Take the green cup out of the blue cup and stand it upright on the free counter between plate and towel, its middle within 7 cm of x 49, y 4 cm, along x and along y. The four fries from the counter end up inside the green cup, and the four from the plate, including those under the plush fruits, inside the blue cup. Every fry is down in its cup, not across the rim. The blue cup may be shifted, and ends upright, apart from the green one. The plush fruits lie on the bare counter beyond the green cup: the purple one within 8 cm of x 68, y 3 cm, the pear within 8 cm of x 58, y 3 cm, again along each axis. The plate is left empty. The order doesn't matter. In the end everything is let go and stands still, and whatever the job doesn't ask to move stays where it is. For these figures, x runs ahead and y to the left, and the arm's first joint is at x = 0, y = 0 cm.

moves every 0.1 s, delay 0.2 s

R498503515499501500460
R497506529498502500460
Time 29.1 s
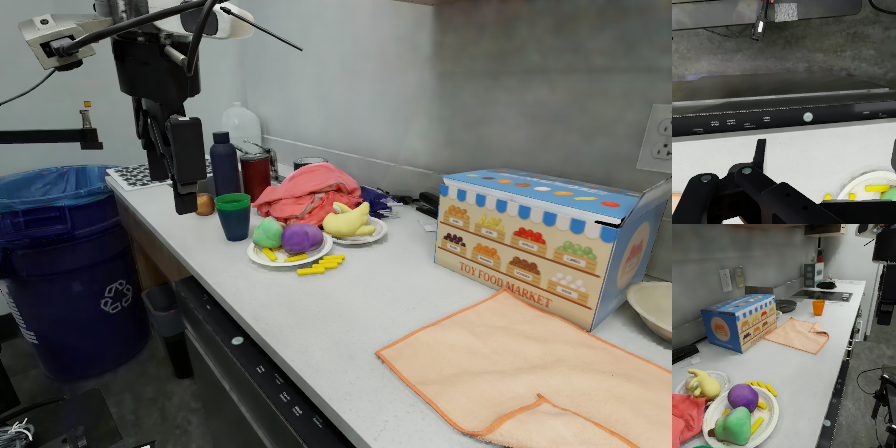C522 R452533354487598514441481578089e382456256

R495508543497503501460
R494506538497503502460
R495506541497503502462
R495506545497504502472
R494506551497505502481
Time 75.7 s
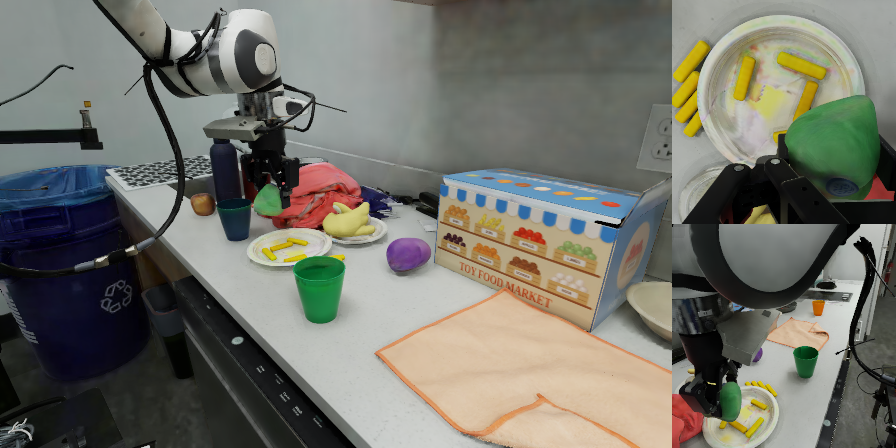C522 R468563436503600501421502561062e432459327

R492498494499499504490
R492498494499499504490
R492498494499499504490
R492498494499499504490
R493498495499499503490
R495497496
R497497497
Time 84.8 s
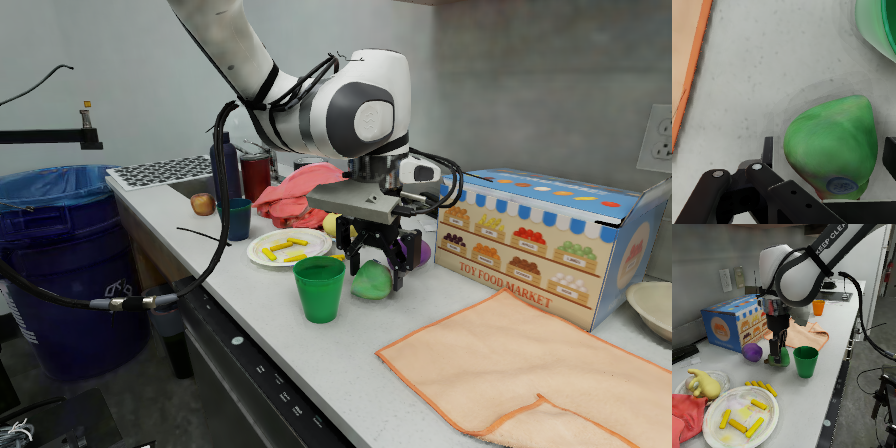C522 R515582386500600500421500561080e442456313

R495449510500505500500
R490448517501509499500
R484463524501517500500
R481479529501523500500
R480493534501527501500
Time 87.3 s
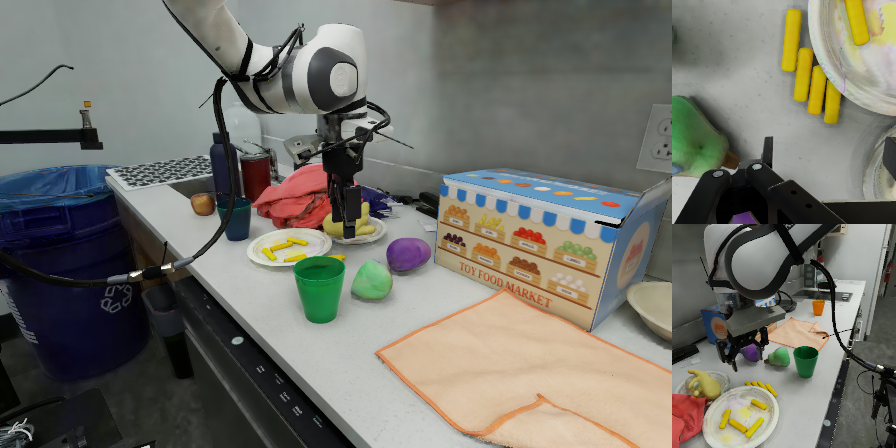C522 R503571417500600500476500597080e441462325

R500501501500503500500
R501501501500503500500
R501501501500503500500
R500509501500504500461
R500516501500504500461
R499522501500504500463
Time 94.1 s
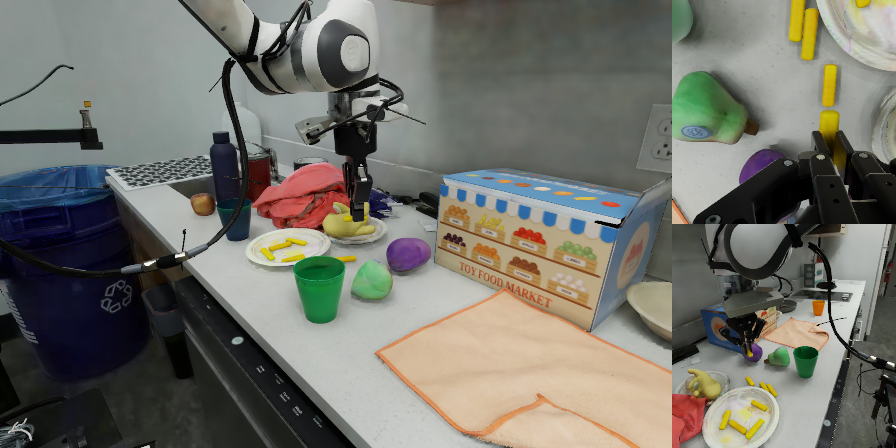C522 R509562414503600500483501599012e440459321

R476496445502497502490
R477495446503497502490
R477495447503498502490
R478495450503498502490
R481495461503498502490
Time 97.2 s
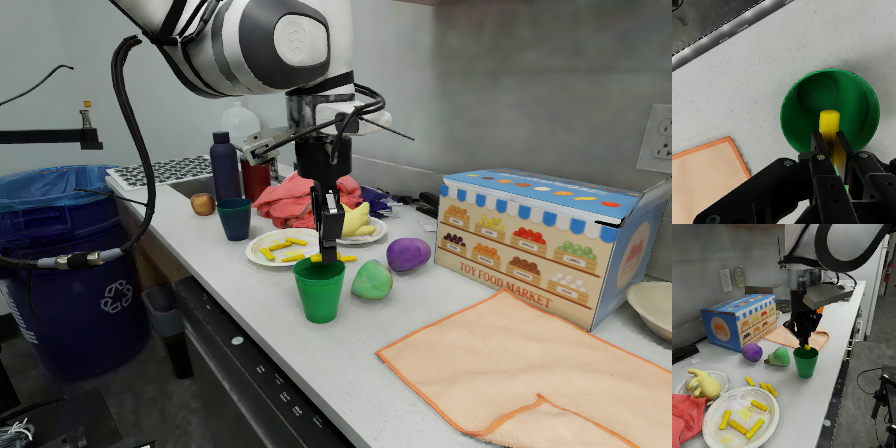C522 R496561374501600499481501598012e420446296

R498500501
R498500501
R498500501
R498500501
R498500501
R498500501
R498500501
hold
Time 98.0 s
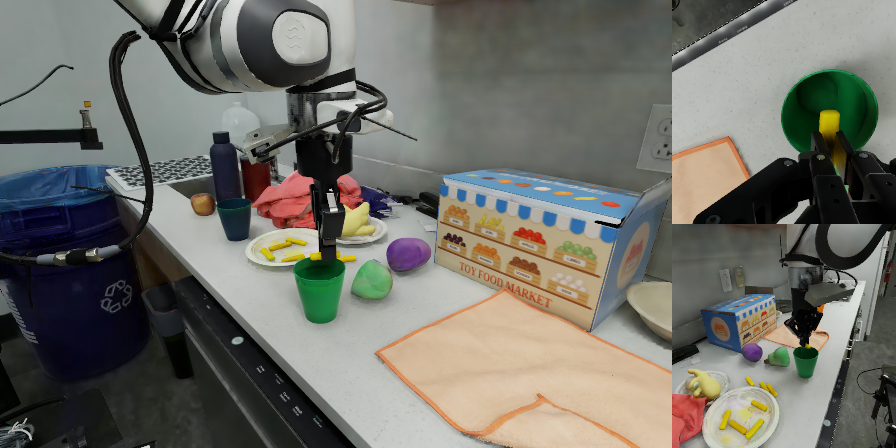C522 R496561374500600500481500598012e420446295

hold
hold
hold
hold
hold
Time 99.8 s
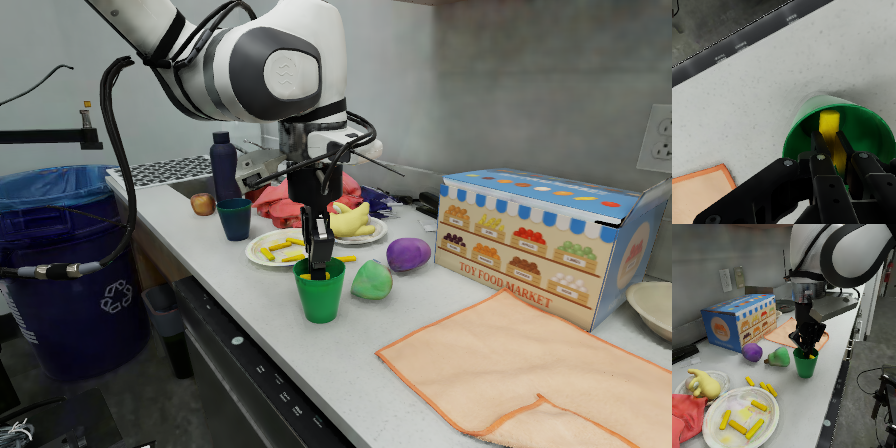C522 R492570373499600499480501598012e421446297

R503514505
R503514505
R503514506
R504512506
R504509506
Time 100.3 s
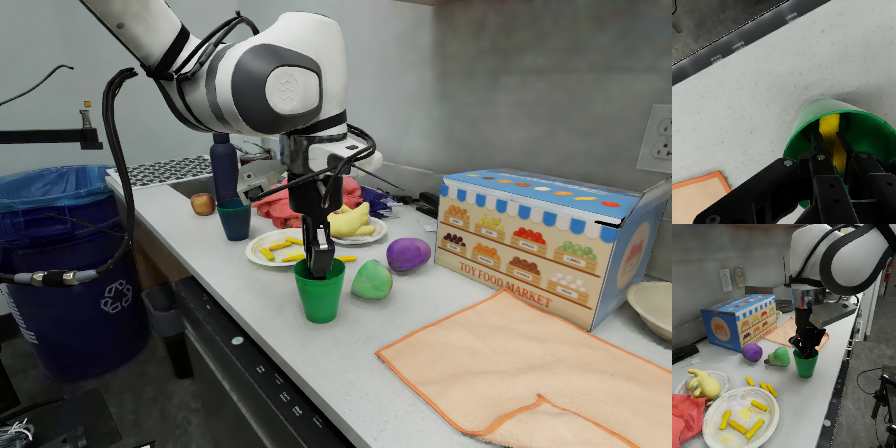C522 R492573373499600499480501598012e423447298

R503506506
R503505505
R503504505
R503504505
R503504505
R503504505
R502504504
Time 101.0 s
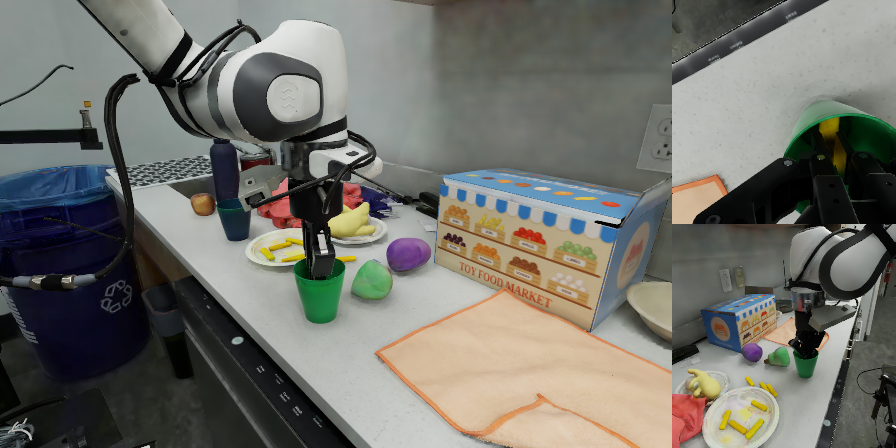C522 R492575373499600499480501598012e424447299

R502503503
R501502502
hold
hold
hold
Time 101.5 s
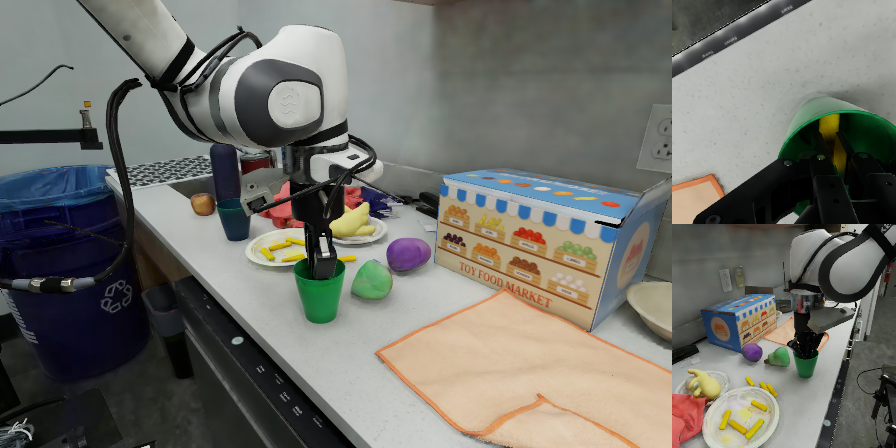C522 R493576374500600500480500598012e424447300

hold
hold
hold
R502499500
R502499500
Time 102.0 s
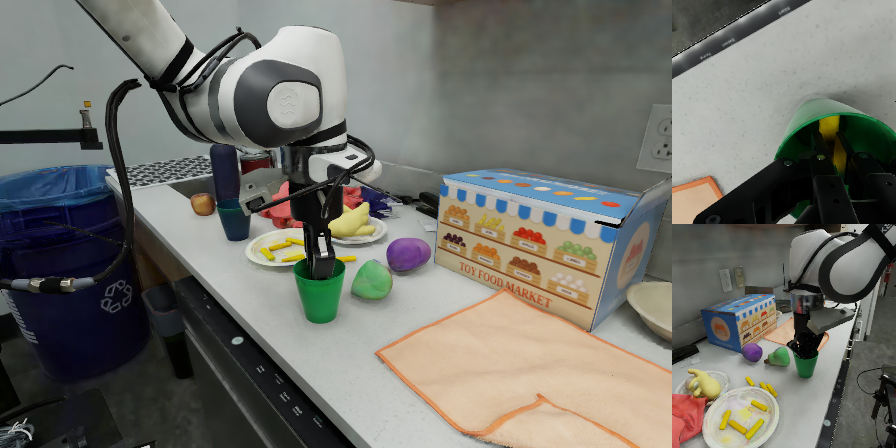C522 R492576374500600500481500598012e424447300

R502499500
R502499500500500499514
R502499499500500499510
R502499499500500500509
R501499499
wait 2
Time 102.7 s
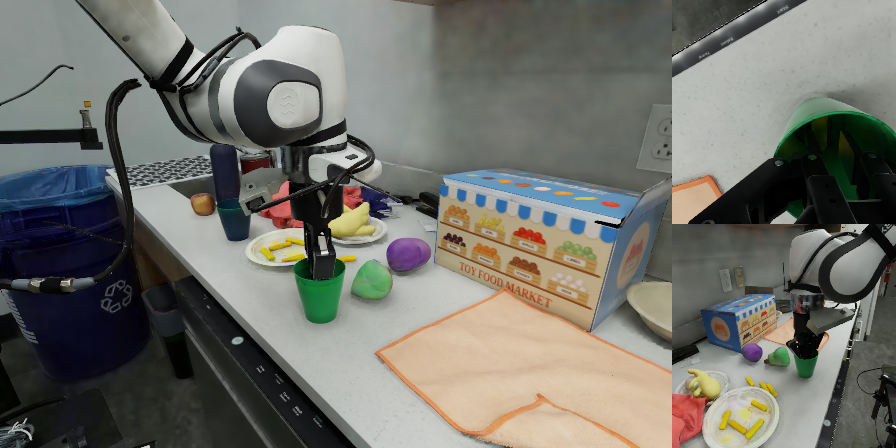C522 R493576374500600500481500598022e424447300

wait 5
R500478500
R500458500
R502443510
R504436520
R506454532
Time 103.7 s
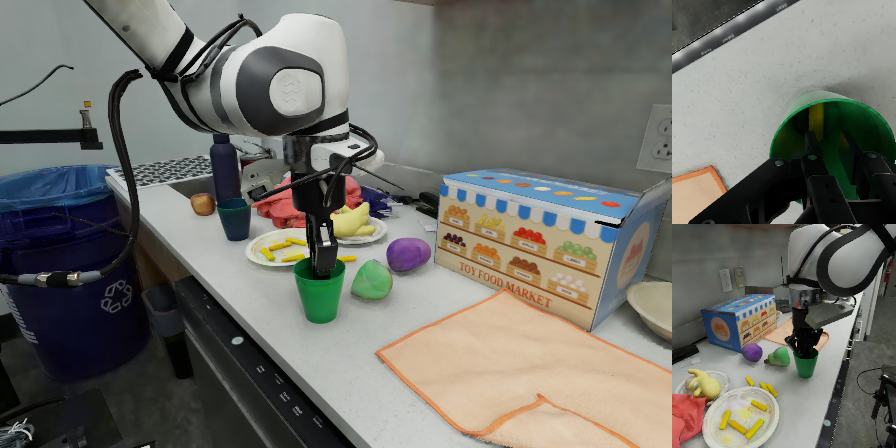C522 R494568376500600500481500598022e423447299

R508477540
R509496545
R507507536498501502500
R509513538498502502500
R511515540498502502500
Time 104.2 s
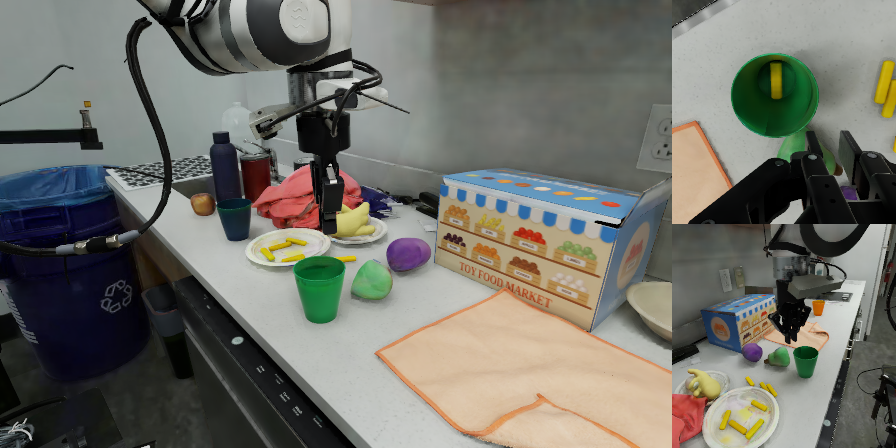C522 R497555388501600502481498598022e423448301

R512514545498502501500
R510512537
R510513538497501501500
R512514538497501501500
R513514539497501500500
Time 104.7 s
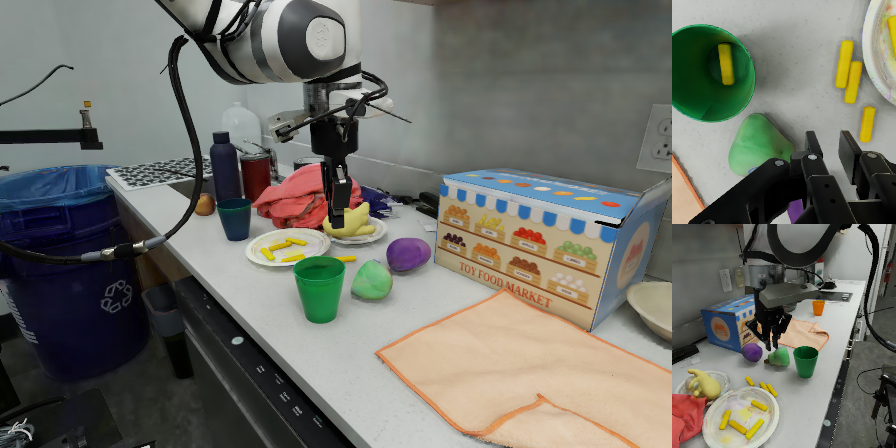C522 R500559402500600503482497598022e431452311

R512514535497501500500
R509518528497501500500
R507519521497501500500
R505519515497500500500
R504517512
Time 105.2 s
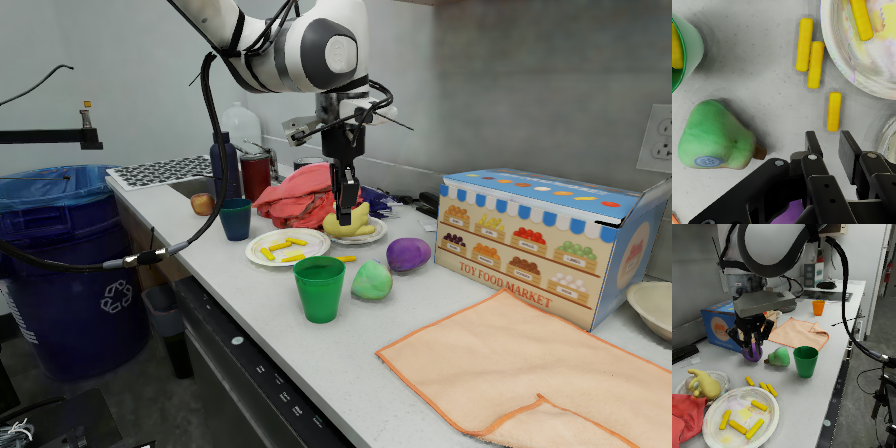C522 R503564413499600502483498599022e438457319

R504515509
R503513508
R503512508
R502512508
R502513508
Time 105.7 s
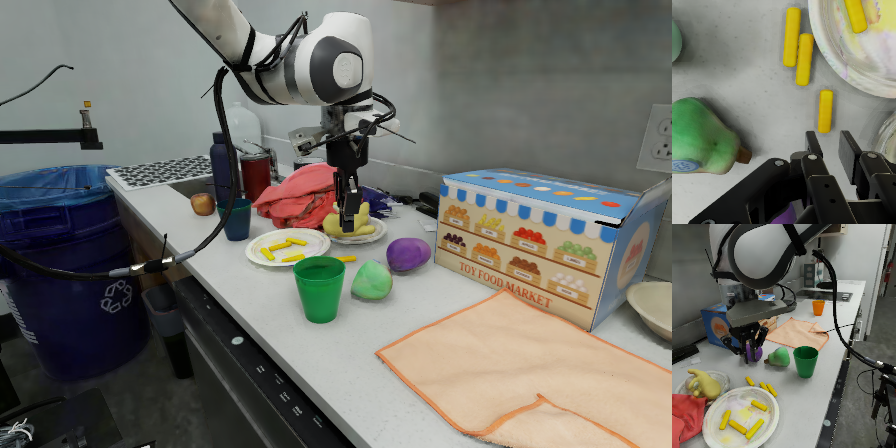C522 R505568416498600502483498599022e441460323

R502511506
R502509505
R502506504
R502505503
R501504503
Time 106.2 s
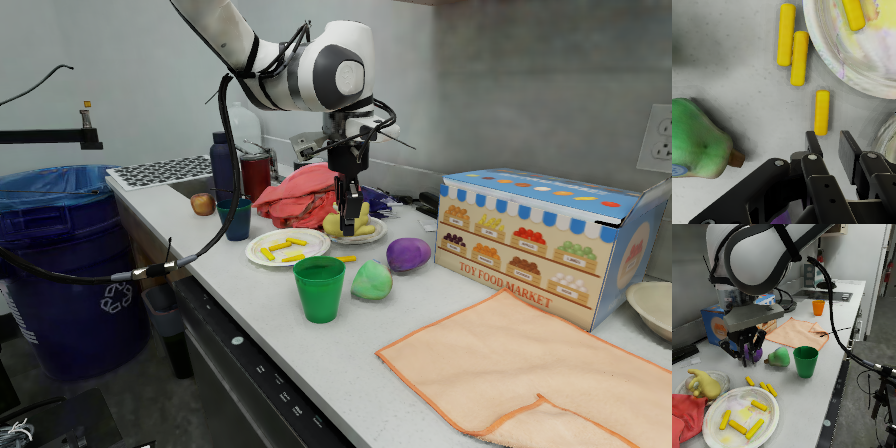C522 R505570417498600501483499599022e442462324

R501505503
R501505502
R501505502
R501505502
R501505502
R501505502
R501505502
R501504502
R502502501
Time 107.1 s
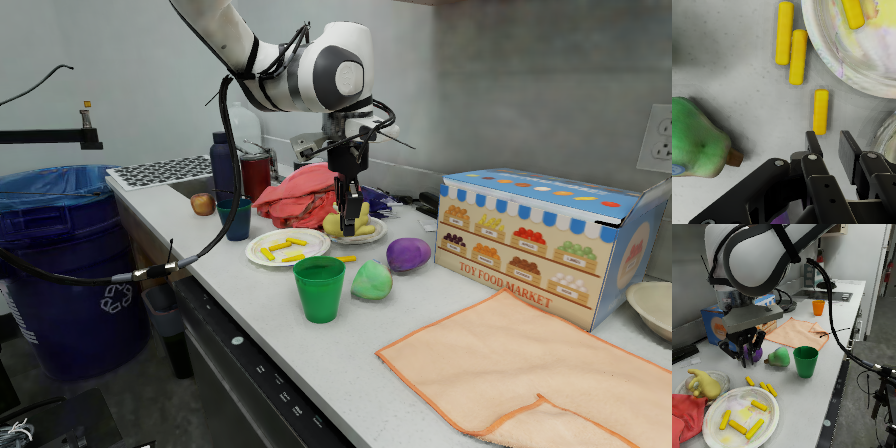C522 R505571418499600500483500599022e442462325

R502500500
R502499499
R501499499
hold
hold
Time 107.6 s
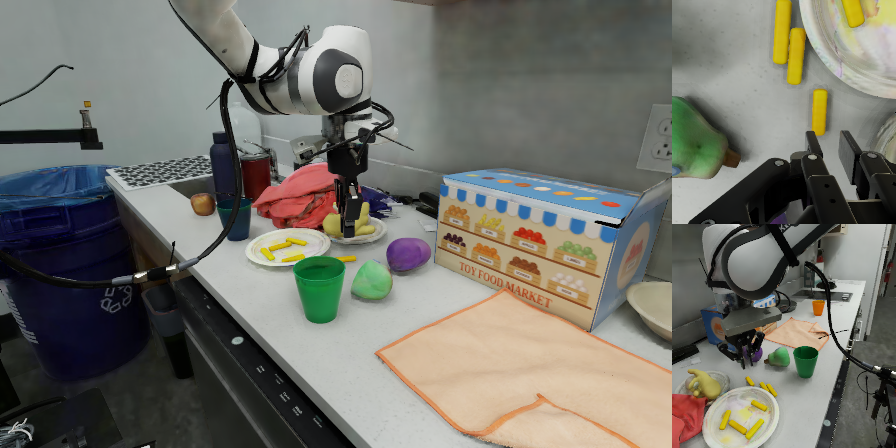C522 R505571418500600500483500599022e442463326

hold
R497511499500500500514
R495520499500501500514
R493526498500501500512
R494527497
R495524496
R497517496
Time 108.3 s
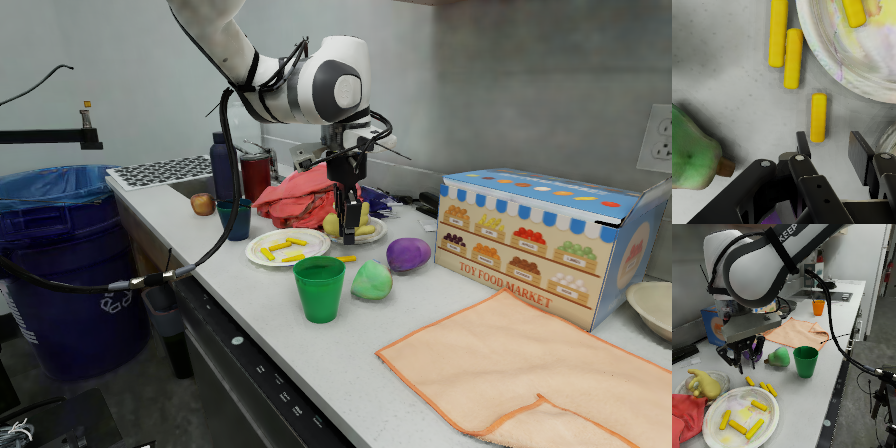C522 R504577419500600500484500599036e443464327

R498513496
R498511496
R498510496
R497509496
R497509496
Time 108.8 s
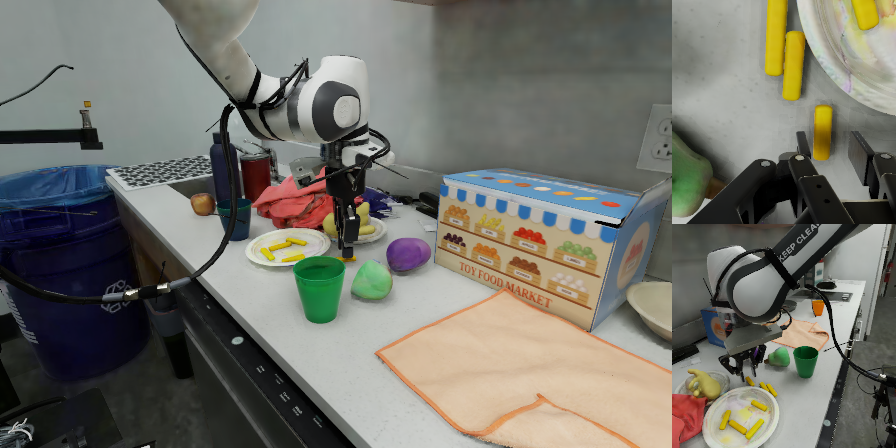C522 R504583419500600500484500599036e444466329

R498509496
R498509496
R498507496
R498504496
R498502497
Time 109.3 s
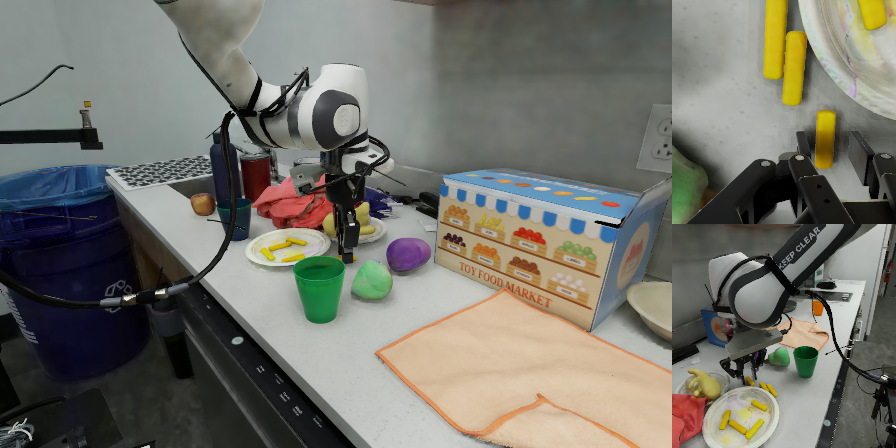C522 R504585419500600500484500599036e444467330

R498501497
R498501496
R498501496
R498501496
R498501496
R498501496
R498501497
R498500497
R498499498
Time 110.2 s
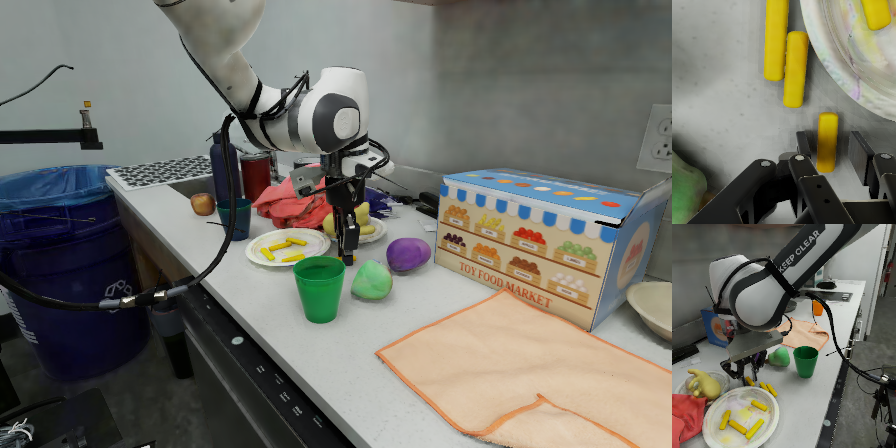C522 R504586418500600500484500599036e444467330

R498498498
R499498498
R499498498
R499498498
R499498498
R499498498
R499498498
R499498498500500500465
R499498498500500500465
R499498499500500500468
R499499499500500500478
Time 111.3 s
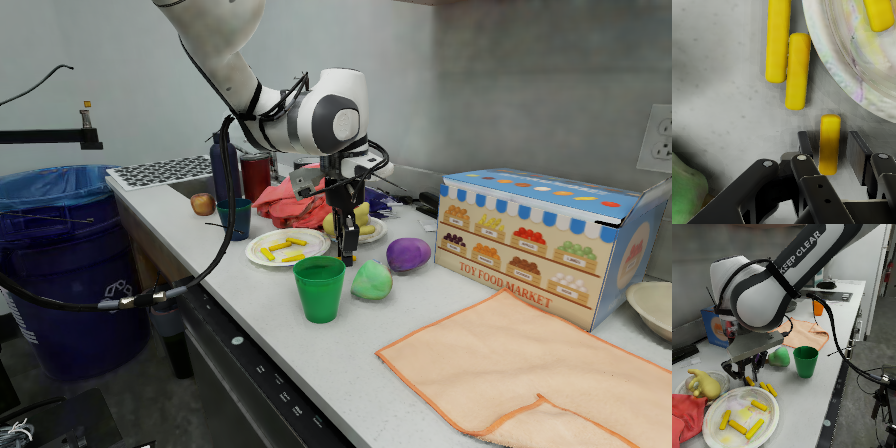C522 R504586418500600500484500599023e444467330

R499499500500500500487
R499499500500500500488
R499499501500500500488
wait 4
R500478501
R500458500
R499440495
R497431490
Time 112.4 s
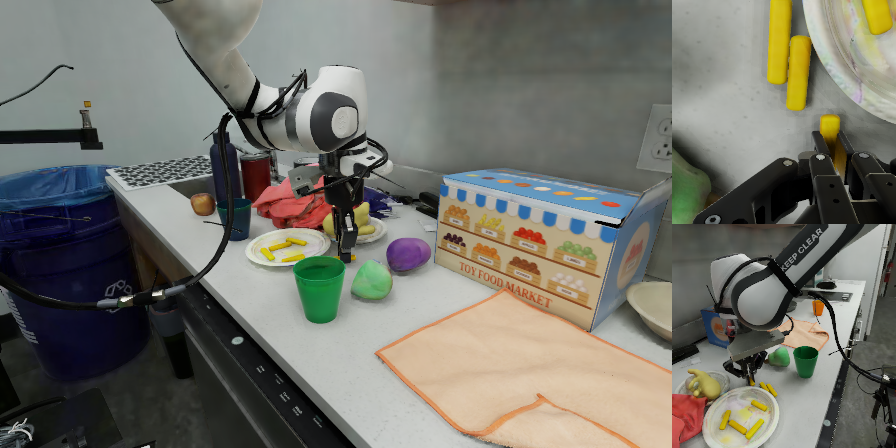C522 R504583418501600501484500599013e443465328

R493441478
R491455468
R489470460
R486485453
R484493449500498503490
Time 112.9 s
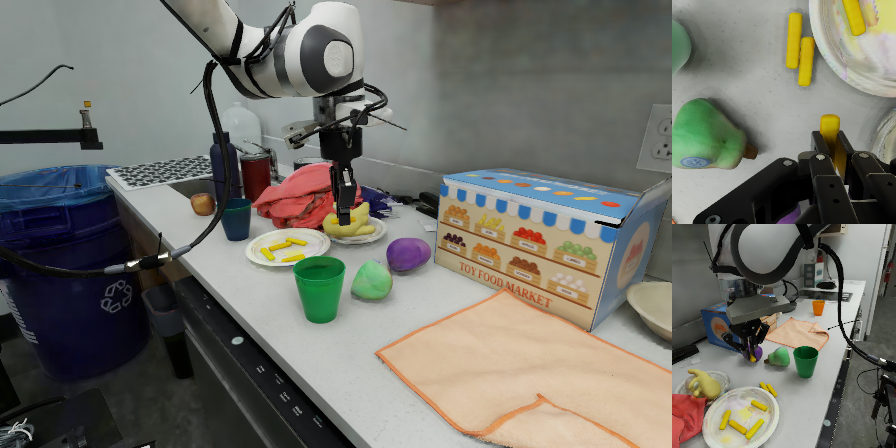C522 R503562412503600500485500599013e436457319

R483498447500497503490
R486499461501497503490
R487499462502497502490
R487498462503497502490
R487498460503497502490
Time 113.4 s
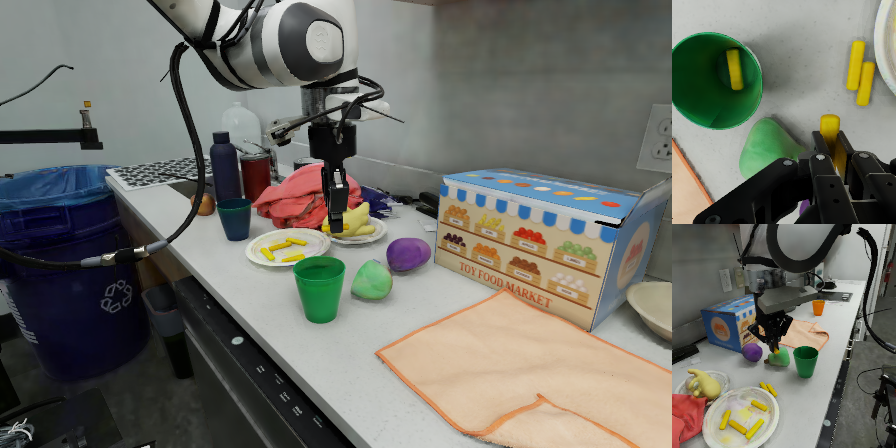C522 R499560395502600497486503599013e429450308

R488498466503497502490
R489498471503498502490
R490498477503498502490
R492499481503497502490
R494499484503497502490
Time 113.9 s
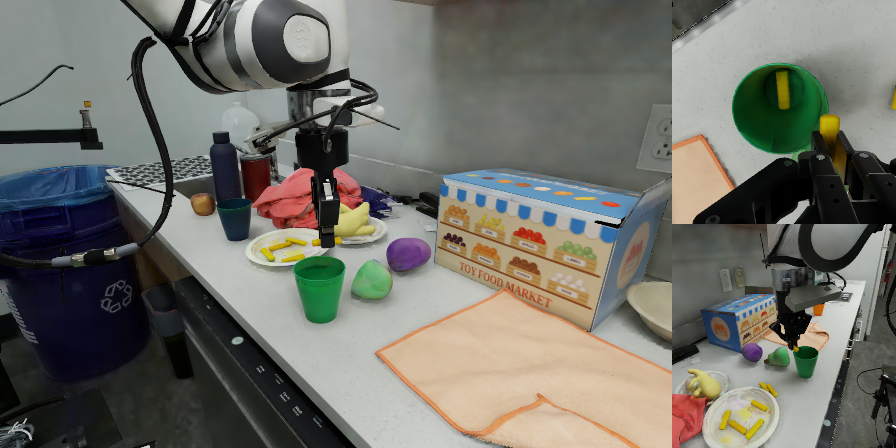C522 R495561382502600497486503599013e423447300

R495499487503497502490
R496498490503498502490
R497498492503498502490
R498498494503498502490
R498498494503497502490
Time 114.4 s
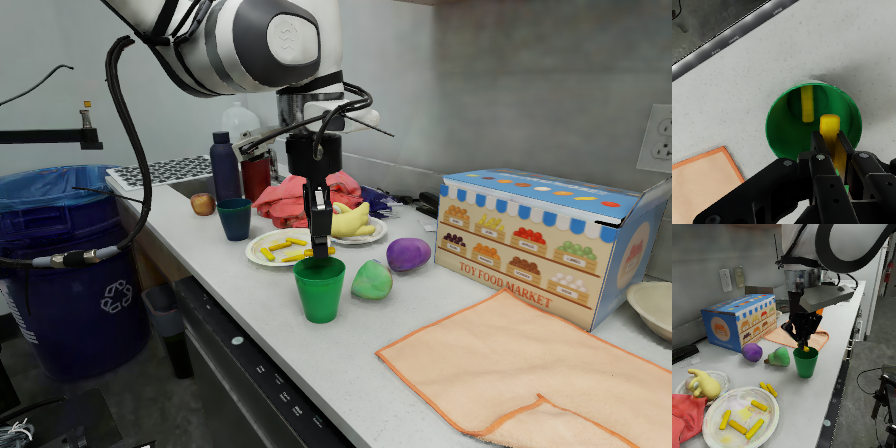C522 R493561376502600497486503599013e420446296

R499497495503497502490
R500497498503497502490
R500496500503498502490
R501497502503498502490
R501497503503498502490
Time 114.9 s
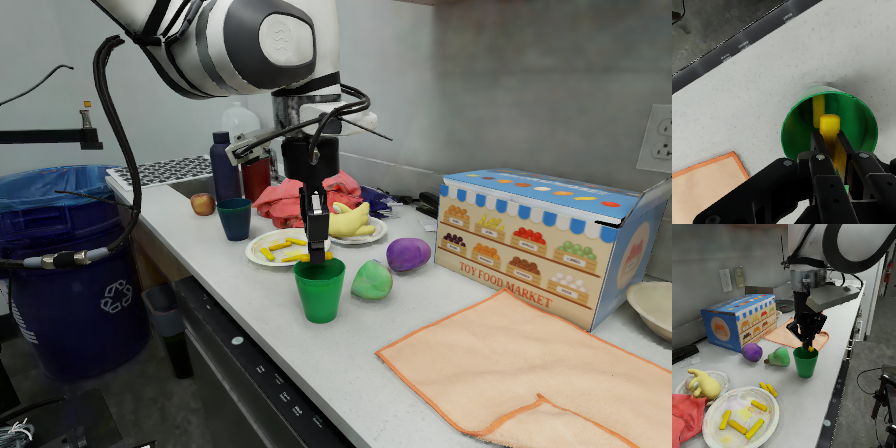C522 R492562373502600497486503599013e418446294

R501497504503498502490
R502497504503498502490
R502497504503498502490
R502497504503498502490
R501497504503498502490
R501497504503497502490
R501497504503498502490
R501497504502498502490
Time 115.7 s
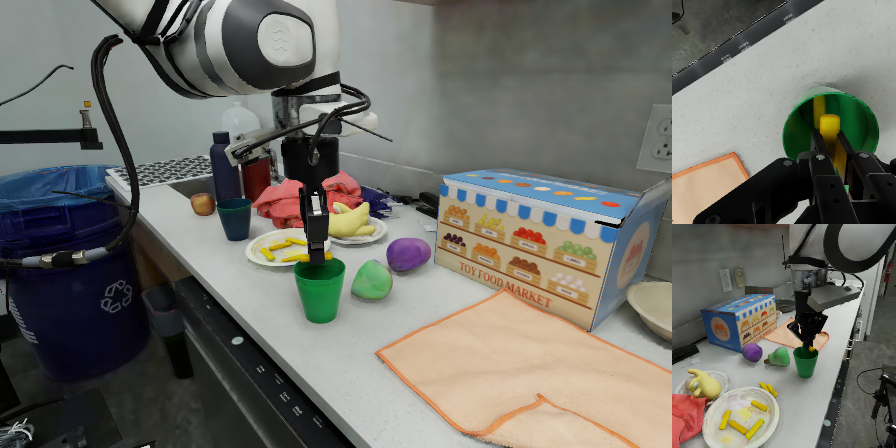C522 R492562373501600498485502599013e418446294

R501497504502498501490
R501497503502498501490
R501497503502498501490
R501498503
R501498503
R500498503
R501508503
R501518503
R501517503
R502521504
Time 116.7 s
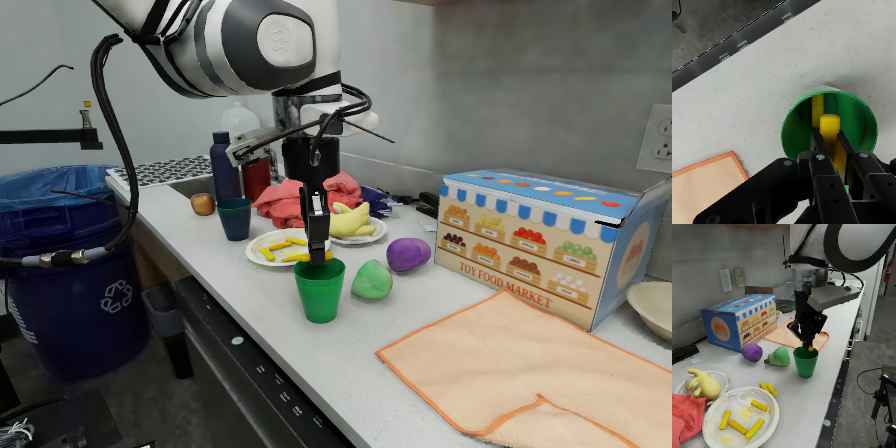C522 R492563373502600499485501599013e418446294

R503521505
R503521505
R503516505
R504514505
R504512505
